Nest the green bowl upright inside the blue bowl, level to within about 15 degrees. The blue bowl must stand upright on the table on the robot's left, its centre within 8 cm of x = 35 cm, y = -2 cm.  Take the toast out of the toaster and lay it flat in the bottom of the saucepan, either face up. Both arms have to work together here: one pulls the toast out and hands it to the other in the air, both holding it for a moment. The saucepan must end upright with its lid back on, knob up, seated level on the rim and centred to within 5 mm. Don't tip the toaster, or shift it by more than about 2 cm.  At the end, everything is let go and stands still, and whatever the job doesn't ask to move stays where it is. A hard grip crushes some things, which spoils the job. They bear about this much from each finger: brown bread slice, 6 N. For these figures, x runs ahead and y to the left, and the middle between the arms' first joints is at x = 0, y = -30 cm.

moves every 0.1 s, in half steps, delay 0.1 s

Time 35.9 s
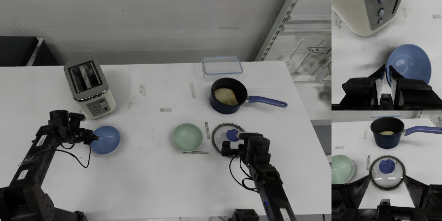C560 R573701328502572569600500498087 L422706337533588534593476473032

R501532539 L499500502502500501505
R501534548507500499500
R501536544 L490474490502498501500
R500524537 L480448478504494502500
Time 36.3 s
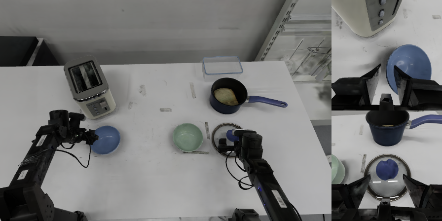C560 R573708335502572570600500498087 L421703336532588536594477474034

R501518535 L474432472504492502500
R502510522 L486458481
R500502512503500499460 L479474477504486505500
R500498504502500501460 L467474468510472510500
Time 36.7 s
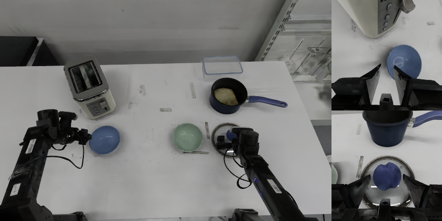C560 R573710338502571570600499498074 L418695333529587540595479478034

R501498503500500500460 L452470462516462513500
R499500502500500500476 L445476463518460512500
R499500502500500500478 L440482460517460511500
R499500502500500500478 L440482460518460512500
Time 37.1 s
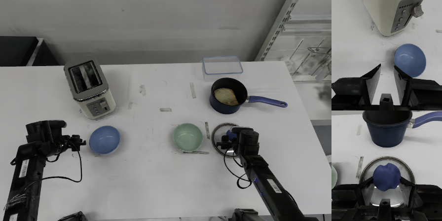C560 R573710338502571571600499498053 L408690325510584554599488500034

R499500502500500500478 L442480461518460512500
L442478461517460514500
L443476462517460514500
L444474460518460512500
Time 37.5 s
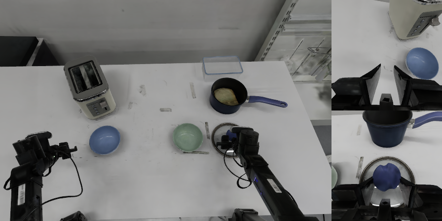C560 R573710338502571571600499498053 L397685316485576564596496527034

L444474460518460512500
L444474460518460512500
L448476462517462514500
L454478468517468511500
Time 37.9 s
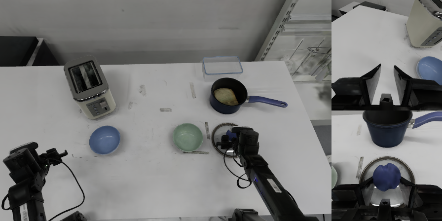C560 R573710338502571571600499498053 L387681309464567565587499549034

L460482473513474509500
L476488485508484507500
L482490488506488506500
L480492487507488504500
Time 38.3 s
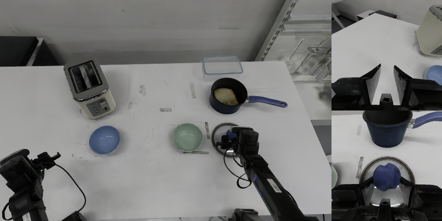C560 R573710338502571571600499498053 L383679306456563564583500557034

L478490486507486504500
L482492488506488506500
L483492489506490506500
L483492489506490506500
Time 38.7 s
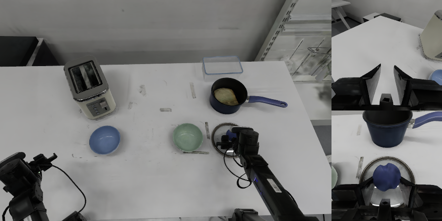C560 R573710338502571571600499498053 L380678303450559563578500563034

L484492491506490506500
L484492491505490503500
L489494494504494502500
L495494497
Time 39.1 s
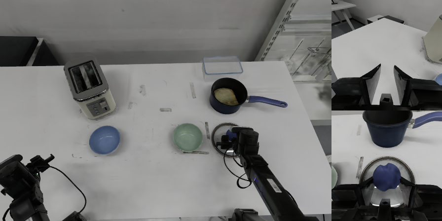C560 R573710338502571571600499498053 L378678302447558562575499566034

L497494501
L497494501
L497494501
L497494501
L498496499
hold
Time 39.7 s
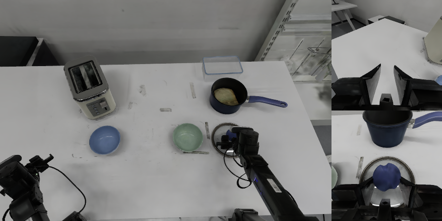C560 R573710338502571571600499498053 L378677302446557562575499566034

hold
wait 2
R499464502
R498430504
R499396518
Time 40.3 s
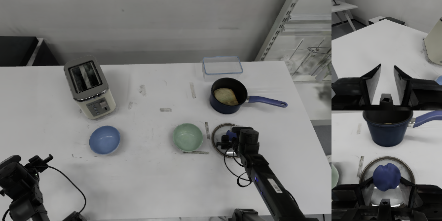C560 R573706337501573568600500498053 L378677302446557562575499566034

R500376532507502499490
R502382547507502499490
R503394557
R503430568
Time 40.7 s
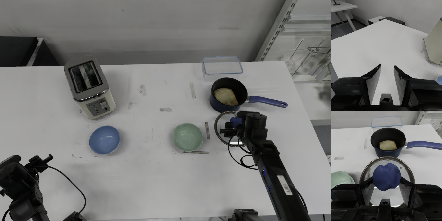C560 R572684347502572569600500498053 L378677302446557562575499566034

R504456575
R506472576
R507474579
R509476583507500499490
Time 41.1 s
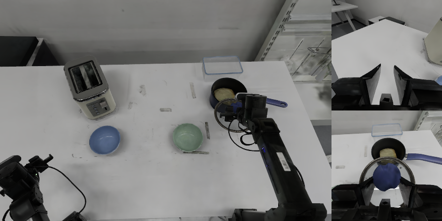C560 R573681361502573568600500498053 L378677302446557562575499566034

R508482584507500499490
R507484554507500499490
R504482555509500500490
R506478572509500500490
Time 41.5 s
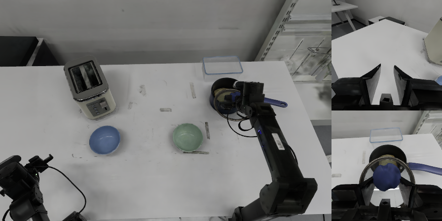C560 R574681370502574567600500497053 L378677302446557562575499566034

R506478588510500499490
R506482556507500499490
R506488551507500499490
R507492561507500499490
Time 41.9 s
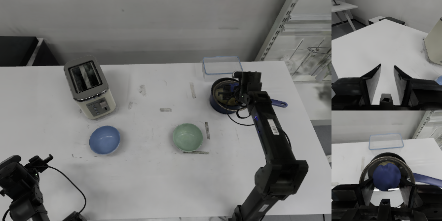C560 R574681381502573568600500497053 L378677302446557562575500566034

R506494567507500499490
R506494556507500499490
R505498532507500499490
R504504518507500499490
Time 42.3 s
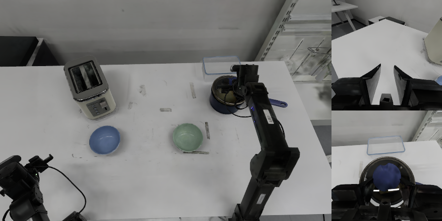C560 R575684390502573568600500497053 L378677302446557562575500566034

R504506514507500499490
R505506512507500499490
R505504512507500499490
R504500514510500499490
